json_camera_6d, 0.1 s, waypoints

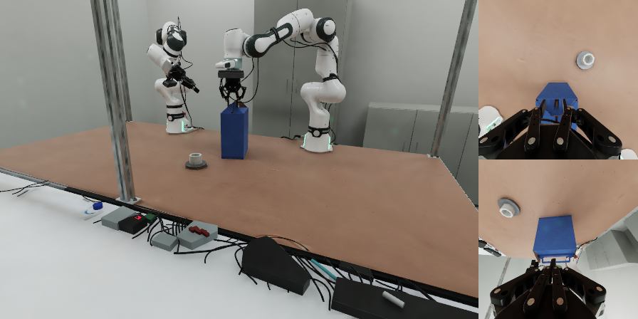R -239 -390 1573, 75 66 4, 22 -31 92, 0. L -33 -281 1428, -1 95 31, -99 -4 9, 42. Camera 487, 0 -95 -32
{"right": {"position": [-0.239, -0.390, 1.573], "rotation": [-0.626, 0.681, 0.381, 0.224, -0.311, 0.924], "gripper": 0.000}, "left": {"position": [-0.033, -0.281, 1.428], "rotation": [-0.102, 0.309, -0.946, -0.995, -0.040, 0.094], "gripper": 0.042}}

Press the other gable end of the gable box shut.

{"right": {"position": [-0.239, -0.390, 1.573], "rotation": [-0.627, 0.680, 0.380, 0.223, -0.311, 0.924], "gripper": 0.000}, "left": {"position": [-0.038, -0.353, 1.394], "rotation": [-0.130, 0.314, -0.941, -0.991, -0.042, 0.123], "gripper": 0.042}}
